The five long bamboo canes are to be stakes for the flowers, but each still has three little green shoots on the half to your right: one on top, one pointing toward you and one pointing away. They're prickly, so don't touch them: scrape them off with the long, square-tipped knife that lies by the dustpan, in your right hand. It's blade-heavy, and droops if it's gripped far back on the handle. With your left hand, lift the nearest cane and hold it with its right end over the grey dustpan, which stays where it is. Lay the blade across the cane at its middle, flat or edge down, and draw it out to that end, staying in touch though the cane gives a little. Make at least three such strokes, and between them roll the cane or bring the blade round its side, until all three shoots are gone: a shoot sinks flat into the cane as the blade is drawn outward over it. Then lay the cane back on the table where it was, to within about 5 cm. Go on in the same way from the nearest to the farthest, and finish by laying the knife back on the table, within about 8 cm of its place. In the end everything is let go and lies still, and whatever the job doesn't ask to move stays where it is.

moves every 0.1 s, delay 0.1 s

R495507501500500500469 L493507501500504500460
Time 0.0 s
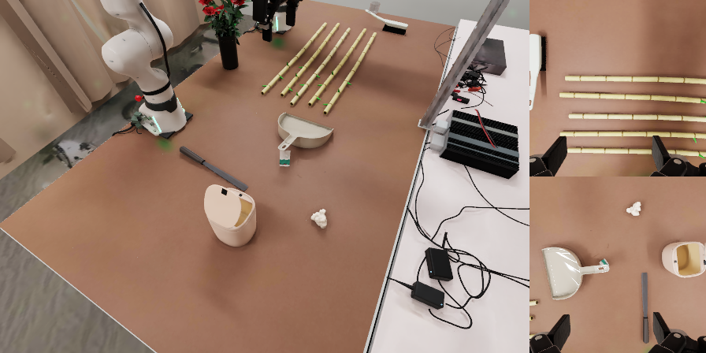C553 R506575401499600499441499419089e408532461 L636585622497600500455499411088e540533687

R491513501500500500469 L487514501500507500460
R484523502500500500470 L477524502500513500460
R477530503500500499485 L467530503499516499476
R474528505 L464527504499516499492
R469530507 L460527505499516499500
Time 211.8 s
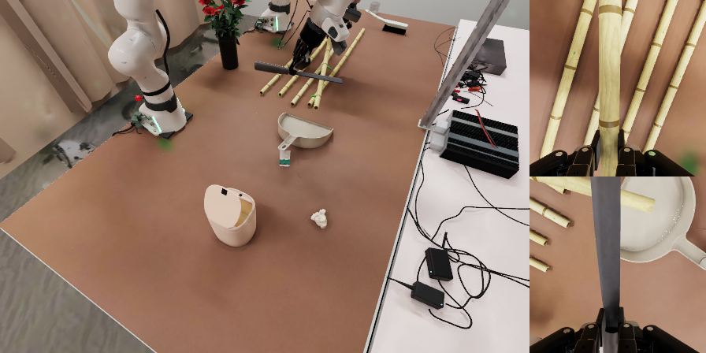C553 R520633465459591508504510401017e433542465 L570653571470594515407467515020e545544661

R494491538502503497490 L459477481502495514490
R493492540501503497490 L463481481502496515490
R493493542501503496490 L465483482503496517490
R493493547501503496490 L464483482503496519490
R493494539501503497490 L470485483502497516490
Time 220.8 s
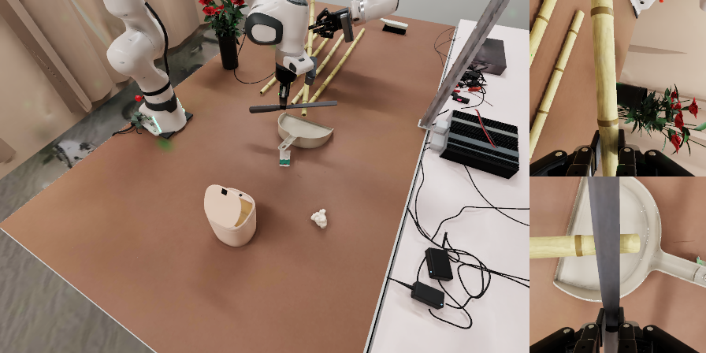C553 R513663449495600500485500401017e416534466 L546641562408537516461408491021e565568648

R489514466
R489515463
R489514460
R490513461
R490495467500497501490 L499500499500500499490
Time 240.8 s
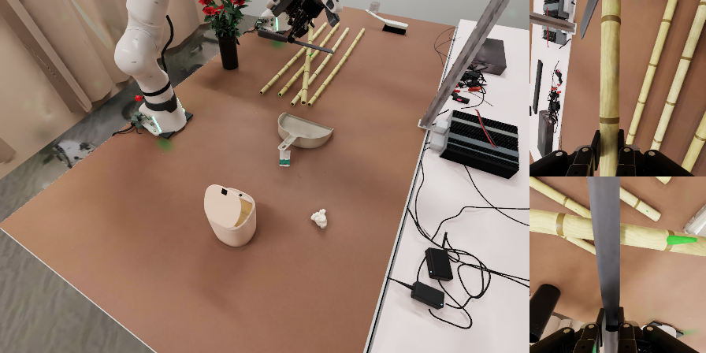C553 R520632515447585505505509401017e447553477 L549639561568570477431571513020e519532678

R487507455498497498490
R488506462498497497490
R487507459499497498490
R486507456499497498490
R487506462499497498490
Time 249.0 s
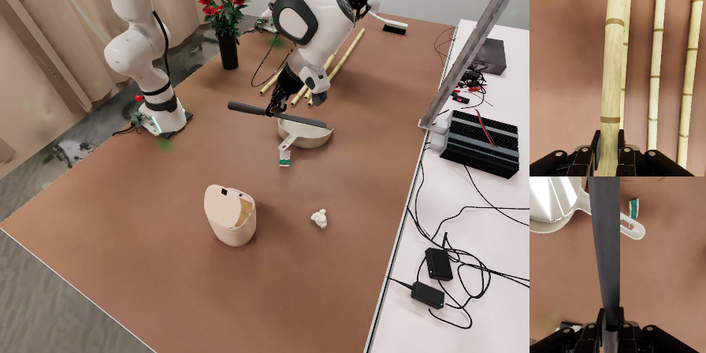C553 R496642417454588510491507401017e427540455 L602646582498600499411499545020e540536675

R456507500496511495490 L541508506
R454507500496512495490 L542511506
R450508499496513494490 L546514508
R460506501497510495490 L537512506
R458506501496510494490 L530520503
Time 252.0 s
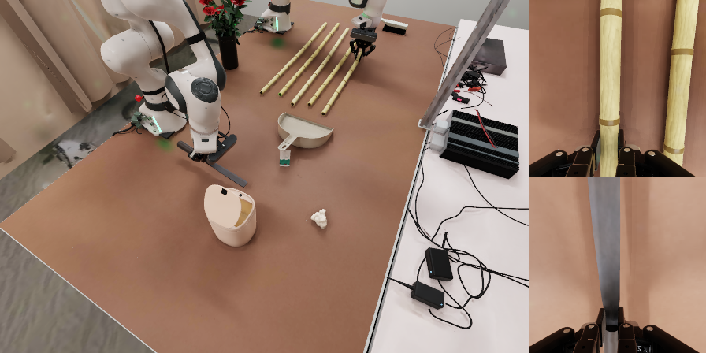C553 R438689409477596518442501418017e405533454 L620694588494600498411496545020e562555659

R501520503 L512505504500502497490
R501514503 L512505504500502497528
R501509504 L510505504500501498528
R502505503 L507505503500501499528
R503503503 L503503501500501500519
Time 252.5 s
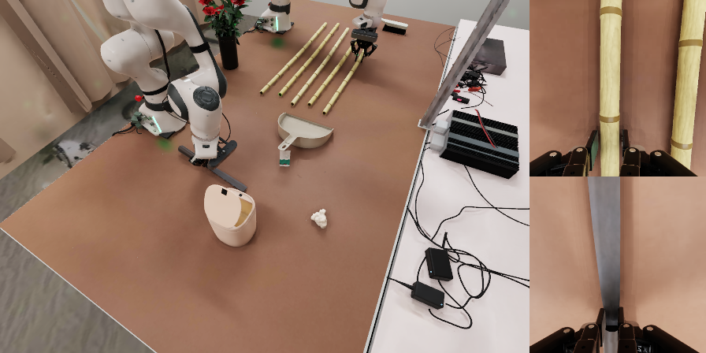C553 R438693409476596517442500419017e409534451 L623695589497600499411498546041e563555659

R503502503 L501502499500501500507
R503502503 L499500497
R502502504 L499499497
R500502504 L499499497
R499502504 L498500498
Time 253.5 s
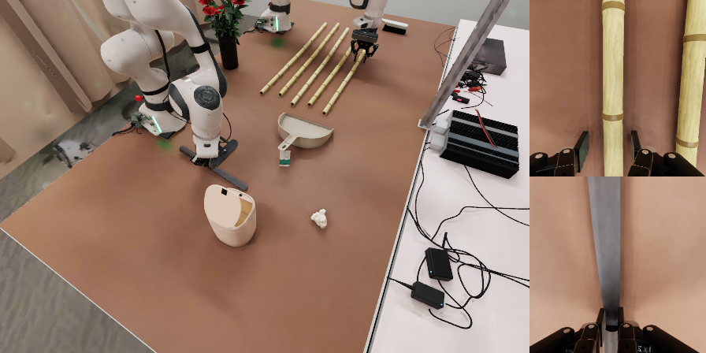C553 R438694410477596517443501418017e410534451 L623696589497600498412498547048e563555659

R499499499500500500540 L499487500
R499499499500500500540 L499475500
R500499499500500500540 L499461501
R500499500500500500533 L497449503
R500499500500500500520 L496445506
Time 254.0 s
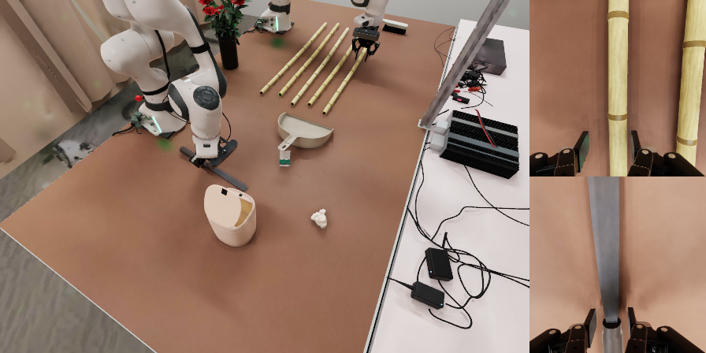C553 R438694409477596517443501418050e409534451 L624690587498600498412499547048e562553661

R500486500500500500508 L495439507
R500474500 L494436508
R500459501 L494447508
R499448500 L494458507
R498446499 L493471507
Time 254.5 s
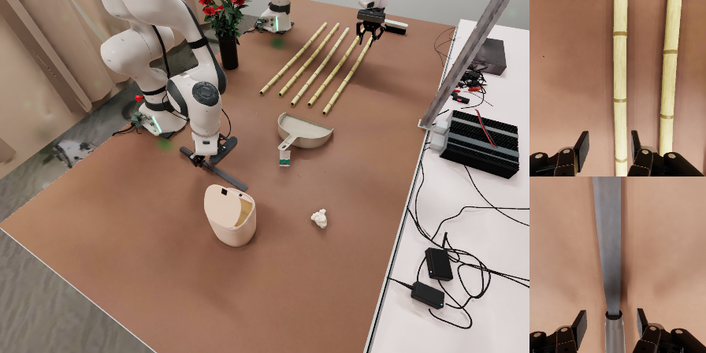C553 R439687410478596518442502418058e404532455 L624670587499600499412500548048e556546666

R497449498 L494484506
R495456498 L494491506499498503500
R494464497 L494494505499498503500
R494472497498499503500 L494495505499498503500
R494477496498500503500 L494495504499498503500
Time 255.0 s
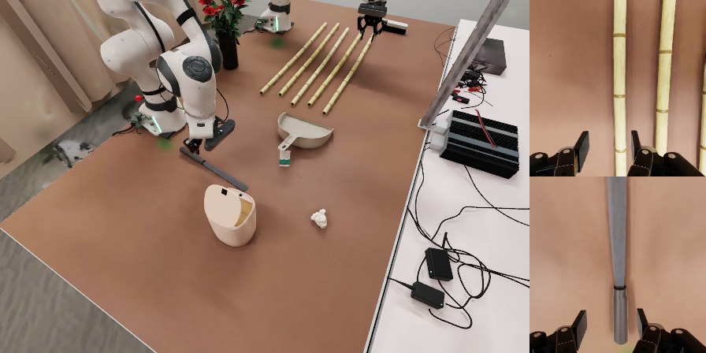C553 R440672411481596518442504418058e392530464 L625667588499600499412500548048e554545668

R494483495498500503500 L493495504
R494485495498500504500 L494494504
R494486495498500504500 L496495503
R495486495498500504500 L497496503
R495485494498500504500 L497498502
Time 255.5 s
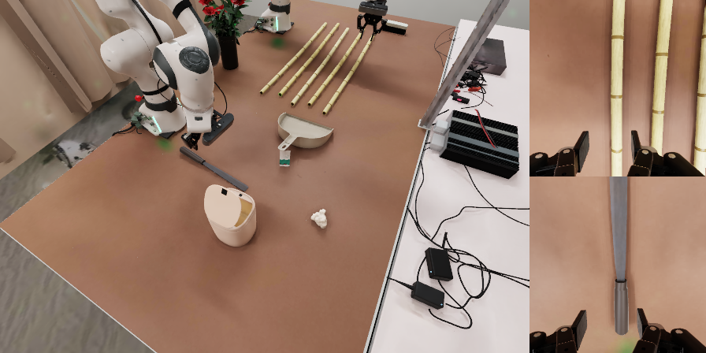C553 R440668411481596519443504418058e389530467 L624666589497600498411498546048e554544668

R495484494498500504500 L497500502
R494486494498500504500 L498502502
R494488494498500504500 L499502501
R494491494498500504500
R494493494498500504500
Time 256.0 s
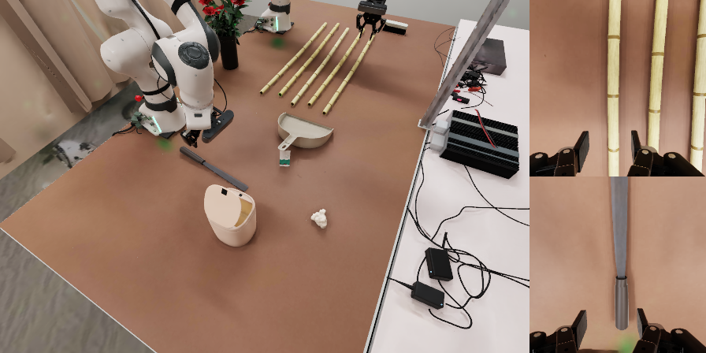C553 R440665411481596519443505418058e387529468 L622666589496600499411497546048e554544669

R494494494498500504500 L502500499
R494494495498500503500 L502500498
R496495495498501503500 L502500498
R498496497 L502500498
R499498499 L502500499
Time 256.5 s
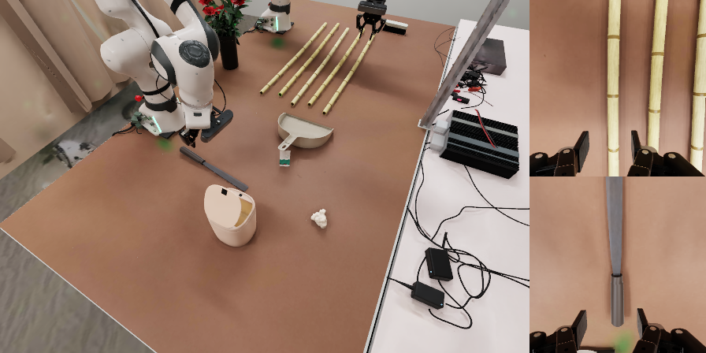C553 R438664409478596517443502418058e387530468 L623666589496600498411497546048e554544669

hold
hold
hold
hold
hold
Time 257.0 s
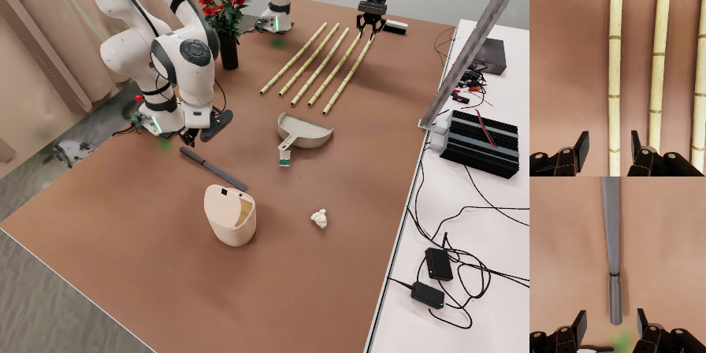C553 R438663409477596517442501418058e387530468 L623666589496600498411498546048e554544669

hold
hold
hold
hold
hold
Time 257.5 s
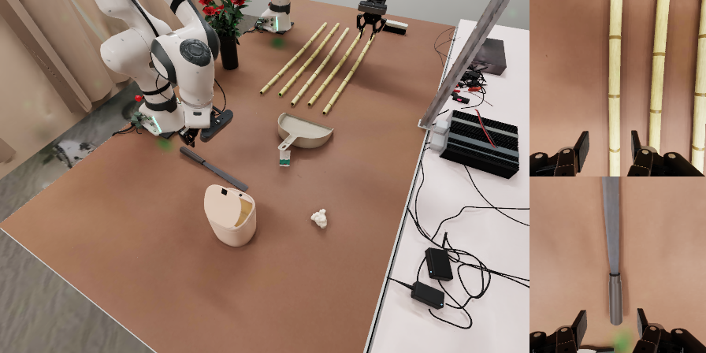C553 R438663409477596517442501418058e387530468 L623666589496600498411498546048e554544669

hold
hold
hold
hold
hold
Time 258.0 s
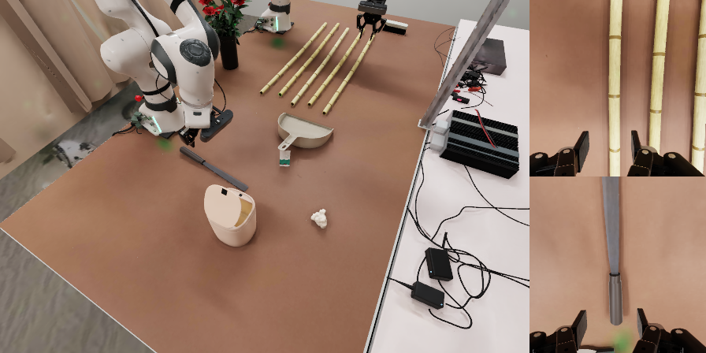C553 R438663409477596517442501418058e387530468 L623666589496600498411498546048e554544669

done
